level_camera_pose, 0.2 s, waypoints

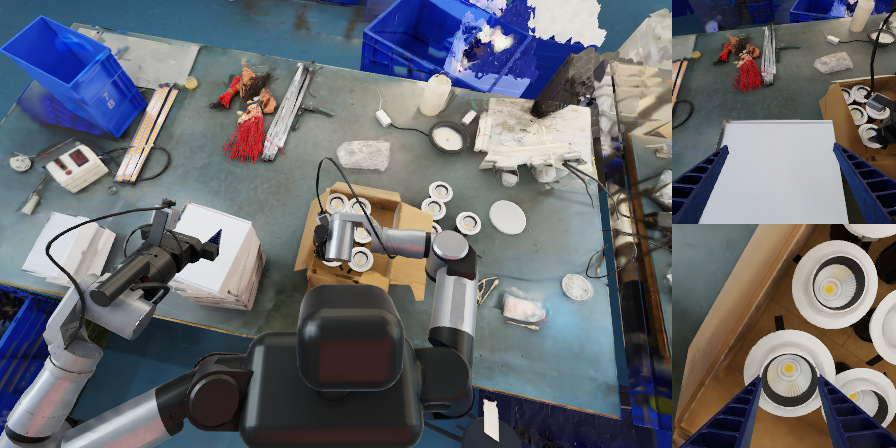R 13 1095 361, -10 97 23, 92 0 40, 52. L -310 759 314, 21 57 80, 96 5 -29, 103. Camera 1213, 2 92 39, 100 -2 0
R503774340490597523592500540052 L422690329521557580596505471103

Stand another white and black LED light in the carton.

R503776340490597523592500540011
